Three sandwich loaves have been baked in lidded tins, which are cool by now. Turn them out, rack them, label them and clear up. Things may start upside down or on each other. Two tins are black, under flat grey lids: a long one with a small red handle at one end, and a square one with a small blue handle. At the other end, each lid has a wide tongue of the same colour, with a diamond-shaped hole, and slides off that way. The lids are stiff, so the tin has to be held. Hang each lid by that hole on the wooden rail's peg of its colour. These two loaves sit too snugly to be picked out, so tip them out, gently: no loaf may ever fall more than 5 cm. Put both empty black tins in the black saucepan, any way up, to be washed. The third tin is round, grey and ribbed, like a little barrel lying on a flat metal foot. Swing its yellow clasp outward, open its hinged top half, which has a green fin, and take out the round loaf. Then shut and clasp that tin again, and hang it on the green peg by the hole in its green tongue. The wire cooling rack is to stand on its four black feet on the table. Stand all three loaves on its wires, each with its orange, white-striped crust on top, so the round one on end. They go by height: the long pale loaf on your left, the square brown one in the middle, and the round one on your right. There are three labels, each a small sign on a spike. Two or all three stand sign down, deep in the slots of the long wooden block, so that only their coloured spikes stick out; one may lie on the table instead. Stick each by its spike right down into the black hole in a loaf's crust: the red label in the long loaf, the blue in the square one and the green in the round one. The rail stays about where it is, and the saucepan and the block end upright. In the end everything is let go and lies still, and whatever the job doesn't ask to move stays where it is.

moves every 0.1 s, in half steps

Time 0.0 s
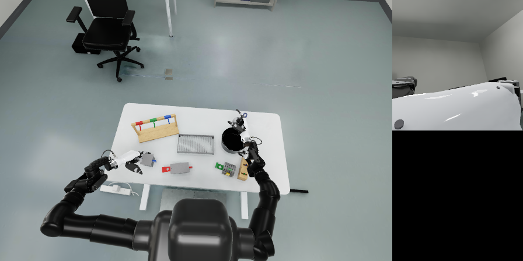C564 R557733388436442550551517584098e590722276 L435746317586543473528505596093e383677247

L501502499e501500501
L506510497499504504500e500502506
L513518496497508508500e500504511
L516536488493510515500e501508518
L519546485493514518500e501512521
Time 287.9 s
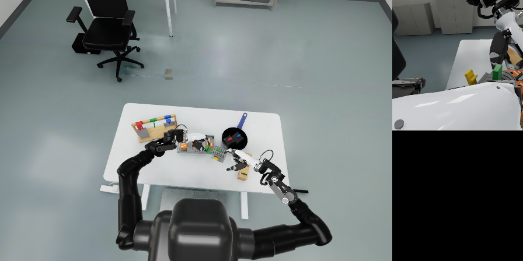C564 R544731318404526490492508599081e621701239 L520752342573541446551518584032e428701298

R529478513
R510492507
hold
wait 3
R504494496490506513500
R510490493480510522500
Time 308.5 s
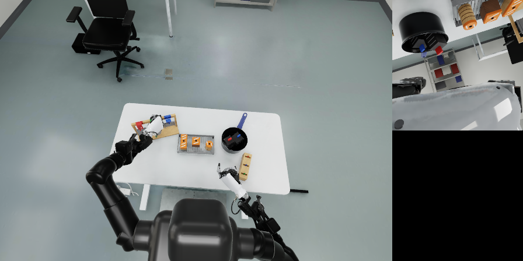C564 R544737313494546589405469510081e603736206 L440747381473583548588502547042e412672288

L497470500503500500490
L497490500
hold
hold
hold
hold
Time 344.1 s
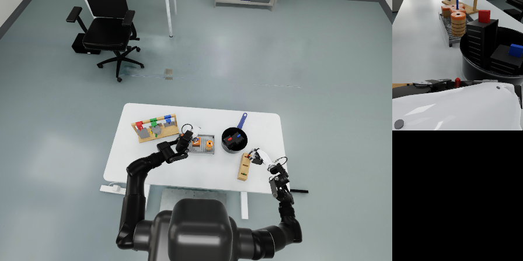C564 R587774339413541527530501595007e610732236 L504764365535593492533496594023e437704299

R503446500
R503446500
R503440500
R503434500
R504456501
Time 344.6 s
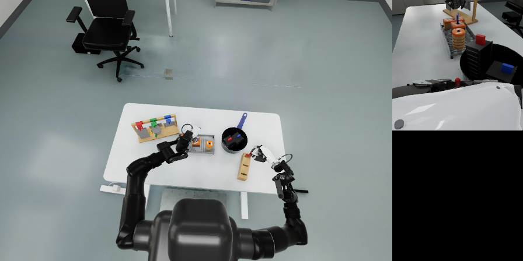C564 R587760339413541527530501595006e613727235 L504764365535593492533496594023e437704299

R504484501
hold
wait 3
R484482501504500513498 L506486494493498487500
R466466502507500527498 L510470487488498473500
R458468502509500533498 L507472487488498467500
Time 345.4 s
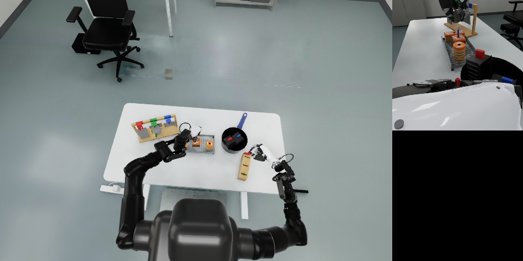C564 R583755339409529528530501595006e613728234 L507759363547587487532497595023e434704298

R458474502509500533498 L504478487488496467500
R459478501509500533498 L503480486486496469500
R460476502511502534498 L506478486486496469500
R460476502509502536498 L505476485486496469500
R459474501508500534498 L505476485488498467500
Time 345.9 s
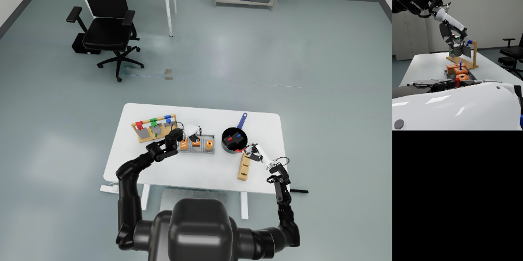C564 R573748340405498530530502595006e608735232 L510752359571567480529499596023e425707296

R459472501509502533498 L503476486488498467500
R459470501511502534498 L502476484486496469500e471510487
R458472499509500536498 L503476483485496467500e471510487
R459470501508502534498 L503474483488498467500
R458470499506502535498 L503476483486498469500
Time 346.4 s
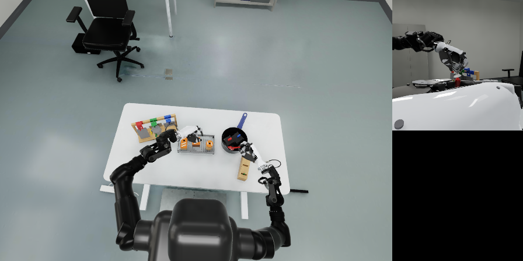C564 R562741340410467530531504595006e600743232 L512743355588539475527502596023e418710292

R456470498508500537498 L503476480485498467500
R456470498506500535498 L505476482485498467500
R453470498506500535498 L502480482486498469500
R453470498506500535498 L505478482486498469500
R453472498506500535498 L505478482485498467500
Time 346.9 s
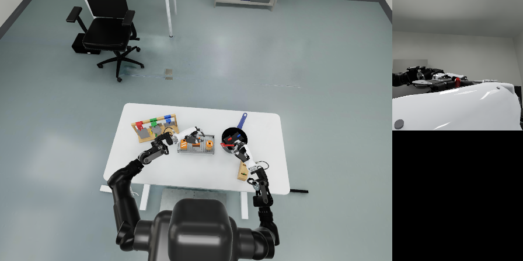C564 R552733340425439528530507595006e590750232 L514735350596508473527506596023e414717288

R453468498506500535498 L505476482485498467500
R453468498506500535498 L506476480484496469500
R455466496506502535498 L509474480485498467500
R455466496505502537498 L512474478485498467500
R453464495505502537498e469510508 L510476479485498467500
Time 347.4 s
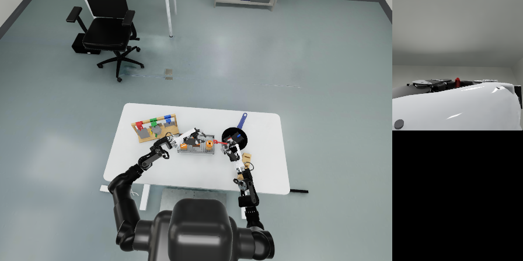C564 R541724339449418525528511595006e577756232 L515726346594475476527510596023e413724284

R455462496506502535498e476506512 L512474478485500467500
R470476498504500518498 L507488487490500481500
R489492500 L504500493497500494500
hold
hold
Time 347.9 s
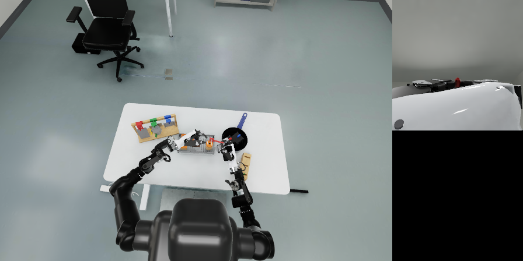C564 R536721339459412524528513595006e574756234 L516724344591464478528512595023e414727281

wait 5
L507498499
L511496497
L514494497
L514496497
L511496497
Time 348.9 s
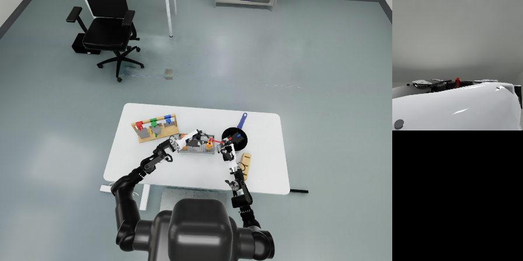C564 R536721339459412524527513595006e574756233 L519723343590463478528512595023e415728282

L511498497
L511498497501502501500
L510498496
L507500499
L508500500
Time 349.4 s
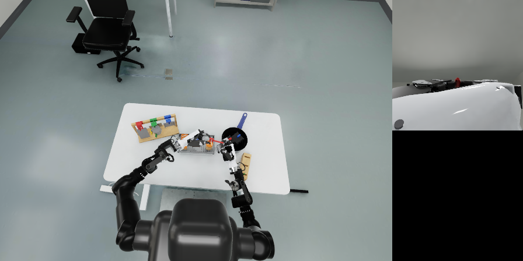C564 R536721339459412524527513595006e574756233 L521722343590464477528511595023e416727283

L510500499
L510500499503500500500
L509500497
L507498499
L507498499
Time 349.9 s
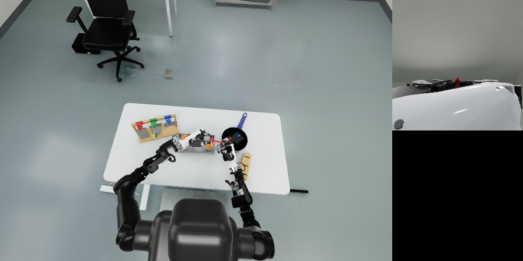C564 R536721339459412524527513595006e574756233 L523721343590464477528510595023e418728283

L510498499
L509500497
L504502499499500501474
L501502499499500501474
hold
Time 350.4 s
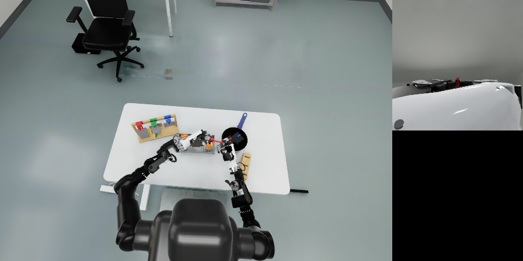C564 R536721339459412524527513595006e574756233 L524721342590464477528510595006e418728284

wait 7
R500500500500500500527
R500500500500500500527
R500500500500500500515
R500500500500500500505
hold
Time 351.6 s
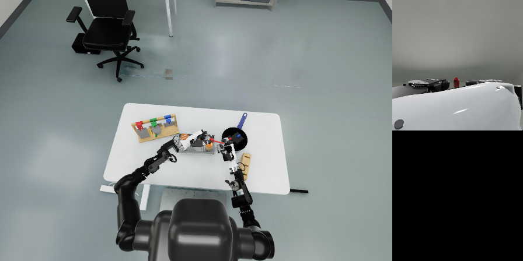C564 R536721339459412524527513595022e574756233 L524721342590464477529510595006e418728284

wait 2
R507514496
R513526493
R514532495e533492496
R510518499e537490504
R507516499
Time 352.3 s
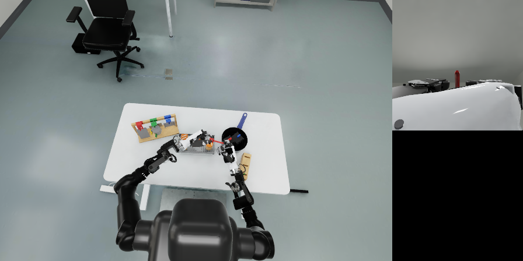C564 R538725338460411523527513595022e579755233 L524721342590464477529510595006e418728284

R509512497
R507516496
R507516496e521492502
R506516497e525490503
R507516499
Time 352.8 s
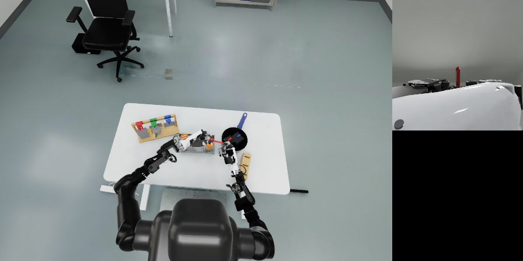C564 R539728337460412523527513595022e582754233 L524721342590464477528510595006e418728284

R507510499
R503504500
hold
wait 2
R527518485499504496500e512496478
R567544455495512491500e528488437
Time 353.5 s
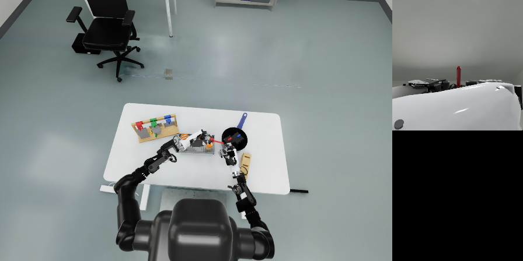C564 R541730335459412524528513595022e583754231 L524721342590464477528510595006e418728284

R577550445492514489500e531484426
R542530468495508491500e516490456
R511508492
hold
hold
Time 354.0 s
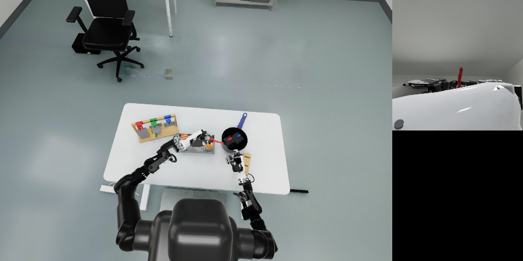C564 R551737329456415529535514593022e587752222 L524721342590464477528510595006e418728284

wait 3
L501504499501502501499e501498501
L504512496507504510499e503496503
L509526489514508520499e504494507
L510536485519512529499e505490509
L509552486522514537499e508488511
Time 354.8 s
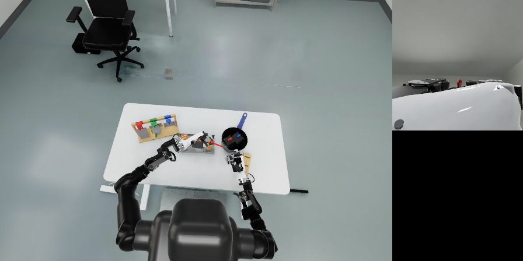C564 R551737329456415529535514593023e587752222 L525728340593483468533505594006e419726285

L500564492525516546499e510486513
L490576498529514553499e511484514
L477578514530512557499e512482516
L460582525530510563499e512480516
L441576540530506566499e512480516
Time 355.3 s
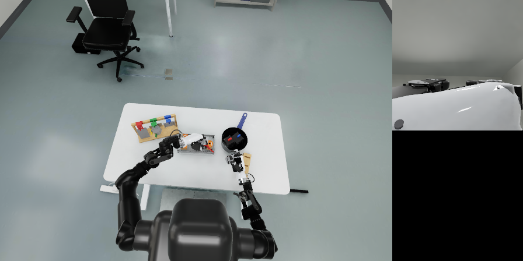C564 R551737329456415529535514593023e587752222 L517750344582543462541501591006e421722289

L427566551530502566499e512480516
L415552559527498563499e511480514
L410536562526496561499e511480514
L410520562523494556499e511482512
L418506554520492547499e510486510
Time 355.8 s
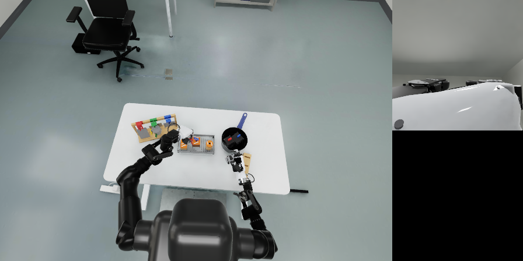C564 R551737329456415529535514593023e587752222 L493761360545587481536501593006e424717292

L430496545518492539499e507488507
L448492533514496529499e506490506
L471494516508498517499e504494504
L491500503503500506499e501498501
L501500499
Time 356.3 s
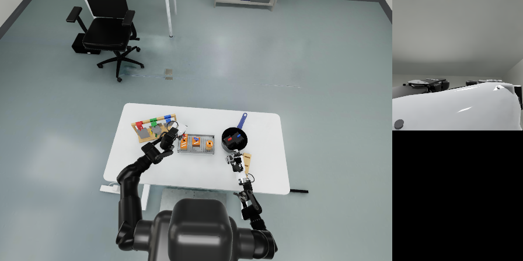C564 R551737329456415529535514593023e587752222 L483760366530595490533500594006e424716293

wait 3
L501504499
L501508499
L500510500
L500510500
L501512499
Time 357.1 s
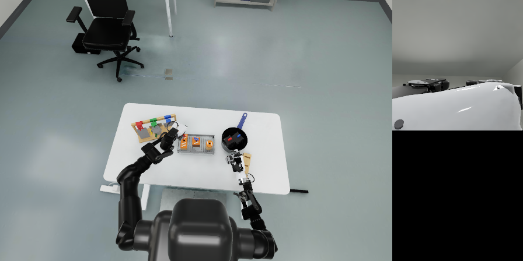C564 R551737329456415529535514593023e587752222 L483762366530595490533499594006e424716293

L501512499
L503512497e497490503
L501512499e499488504
L494500506
L497500503
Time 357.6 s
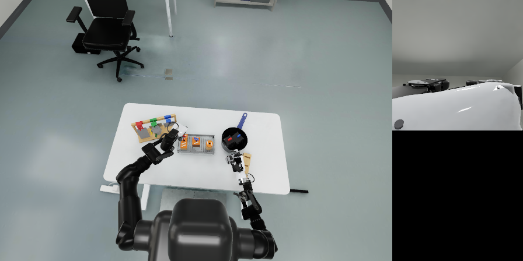C564 R551737329456415529535514593023e587752222 L483764366530595490533499594006e424715293

hold
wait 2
L503506500
L504508501497500497499
L506508500
L504508501
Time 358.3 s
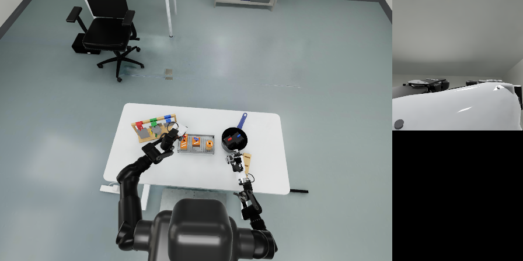C564 R551737329456415529535514593023e587752222 L483765367531595489533500594006e424715293

L506510500
L503510500
L501508499
L501508499
L501510499
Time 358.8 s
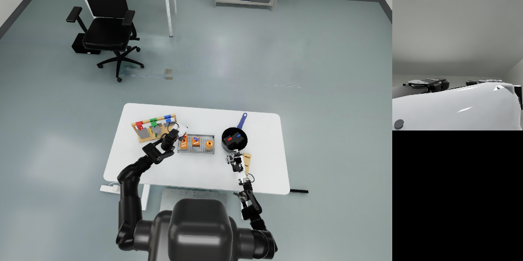C564 R551737329456415529535514593023e587752222 L484767367531594489533500594006e425716293

L501512499
L501508499
L501508499
L501510499
L500512497
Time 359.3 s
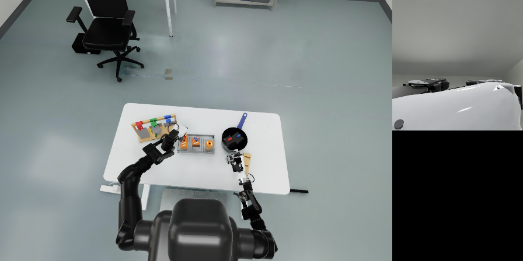C564 R551737329456415529535514593023e587752222 L484769367531594489533500594006e425716293

L501510499
L501506499
hold
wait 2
L501508499
L501512499
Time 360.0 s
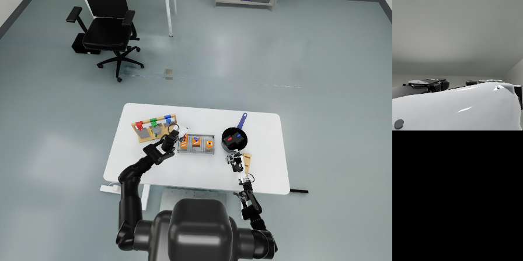C564 R551737329456415529535514593023e587752222 L484770367531595489533500594006e425717293

L501514499
L500512497
L500512497
L500512497
L500510497
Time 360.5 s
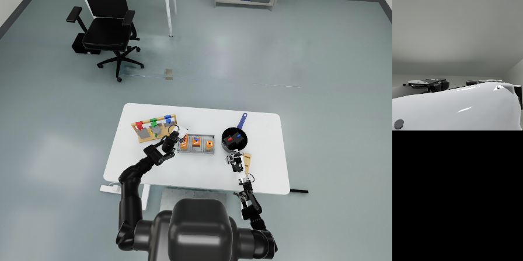C564 R551737329456415529535514593023e587752222 L484773367531594489533500594006e425718292

L499510499
L499510499
L500510497
L500510497
L500508497
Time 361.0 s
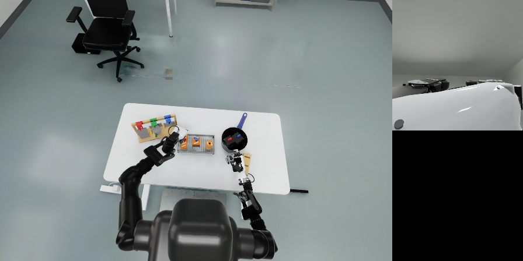C564 R551737329456415529535514593023e587752222 L484775366531594489533500594006e425719292

L499508499
L499510499
L500512497
L499514496
L497514494
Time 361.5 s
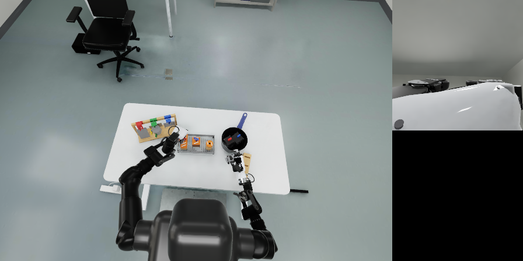C564 R551737329456415529535514593023e587752222 L484775367532594490533499594006e425719292

L497514494
L497514494
L496514493
L497514491
L496514493
L496514493
L497514491
L496514493
L499506496497500500499
L500498500500500500499
L500500500500500500527
L500500500500500500527
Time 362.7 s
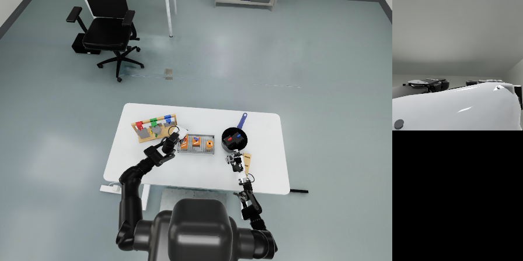C564 R551737329456415529535514593023e587752222 L484775367532594491533498594010e425719292

L501500499500500500515
L500500500500500500505
hold
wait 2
L503482497
L503466497
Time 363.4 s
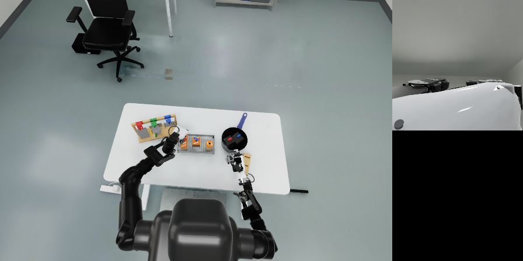C564 R551737329456415529535514593023e587752222 L485774366532594490533499594022e425719292

L503454500
L500454500
L500470503
L499488504
hold
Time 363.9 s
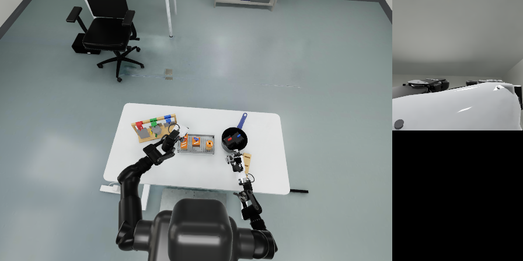C564 R551737329456415529535514593023e587751222 L485767366532594490534498594022e425716293

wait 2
R500502497499498496500e503498497
R497508489498494480500e513492488
R499520479497490459500e526484478
R505538470494486439500e536474468
R515560464487486423500e545466463
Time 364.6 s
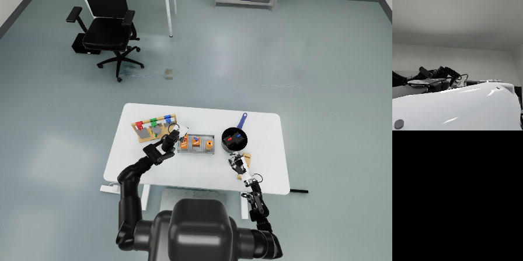C564 R550742324427437527530506595023e592748217 L485767366532594490533498594022e425716293

R533582460482488412500e546458458
R557594456476492406500e547454460
R584596458475496405500e545450463
R603584460476500409500e540450470
R608564465479504420500e533456477
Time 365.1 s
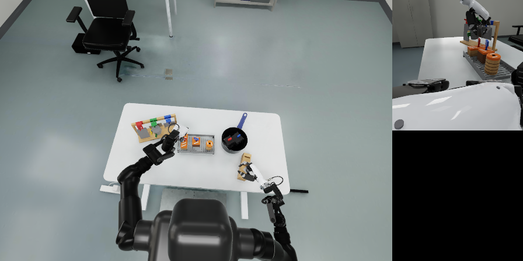C564 R570765314406518528529501596023e602737209 L485767366532594491533498594023e425716293

R591540471483504439500e524464482
R558520483489502463500e516478490
R523508492496500487500e507490496
R506504497
R503502497
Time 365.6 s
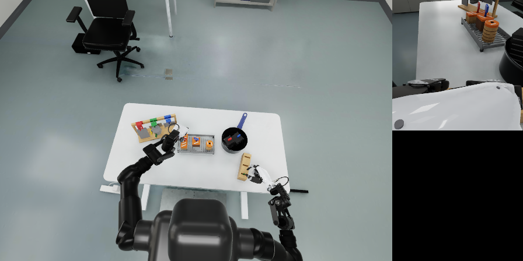C564 R580769311413540528530500595023e605733207 L485767366532594491533498594023e425716293

hold
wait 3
R500506500
R500512500
R500518500
R500518500
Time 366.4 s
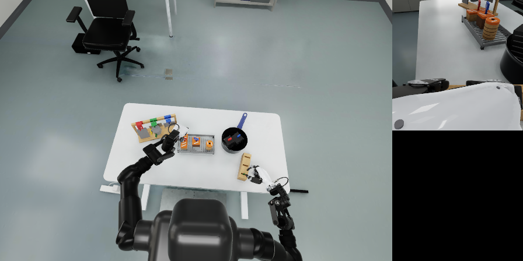C564 R580771311413541528530500595023e605733207 L485767366532594491533498594023e425716293

R497516500
R497510500
R499504501
hold
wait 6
R497514500
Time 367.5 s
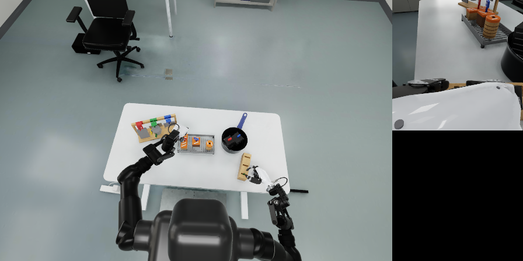C564 R580773311413541528530500595023e604734207 L485767366532594491533498594023e425716293

R497526500
R497520500
R497514500
R496514501
R496516501
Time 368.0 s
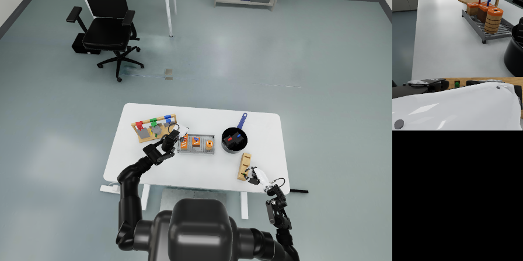C564 R579778311413541528530500595024e603736207 L485767366532594491533498594023e425716293

R499512501
R499512501
R497514500
R496512501
R499506501500498500474
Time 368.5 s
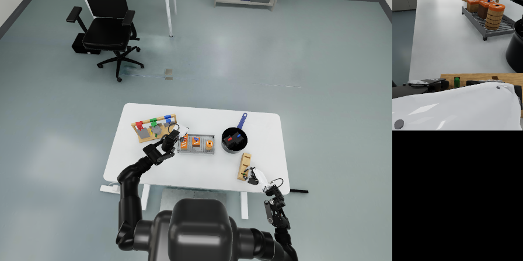C564 R579781312413541527530500595015e602737208 L485767366532594491533498594023e425716293

R500500500500498500474
hold
hold
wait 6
R500478500
R500458500
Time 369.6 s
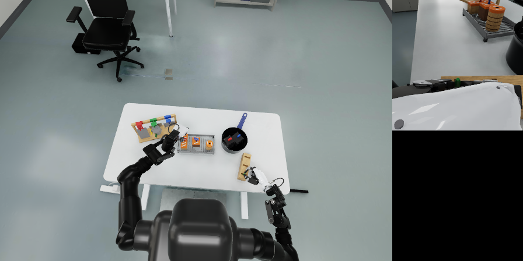C564 R579778311413540527530501596006e603736208 L485767366532594491533498594023e425716293

R500448503
R501448501
R500448500
R500448500
R501470501
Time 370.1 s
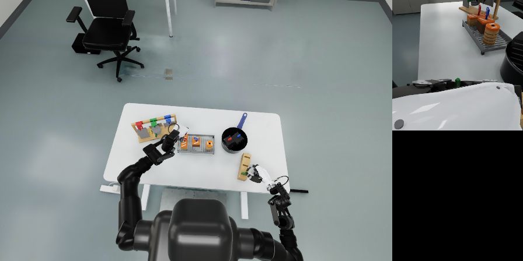C564 R578766311413541527529500596006e606733207 L485767366532594491533498594023e424716293

R501492501
hold
hold
R489486505503504514499 L510486490495498486500
R477472511504506530499 L522472479491494470500
R474470516506508535499 L523476475488494467500
